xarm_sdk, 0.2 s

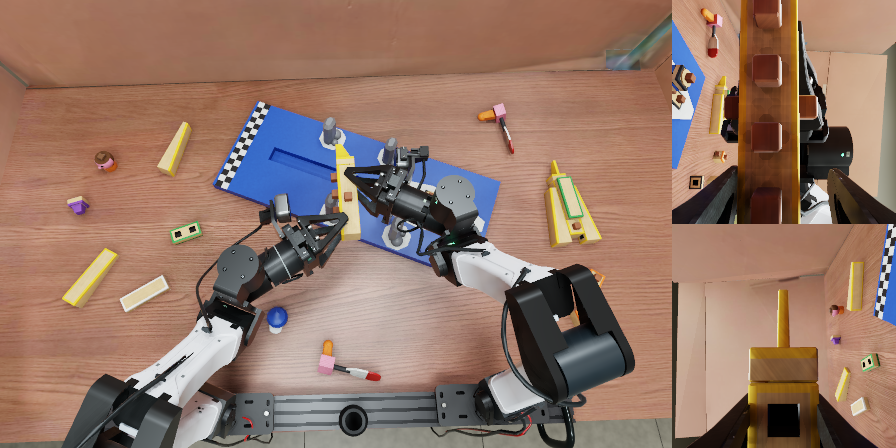R 376 -6 226, 47 88 -3, -2 -2 -100, 32. L 286 17 235, 52 -85 0, 0 0 100, 51. Camera 32 32 909, 36 -1 -93, -4 -100 0
right.set_servo_cartesian([375.8, -5.8, 225.8, -91.7, 0.6, -28.3])
right.set_gripper_position(287)
left.set_servo_cartesian([286.1, 16.8, 235.3, 90.3, 0.1, 31.5])
left.set_gripper_position(467)

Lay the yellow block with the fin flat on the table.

right.set_servo_cartesian([375.9, -5.8, 225.7, -91.6, 0.6, -28.3])
right.set_gripper_position(159)
left.set_servo_cartesian([292.0, 10.7, 228.8, 91.3, 0.8, 32.0])
left.set_gripper_position(465)
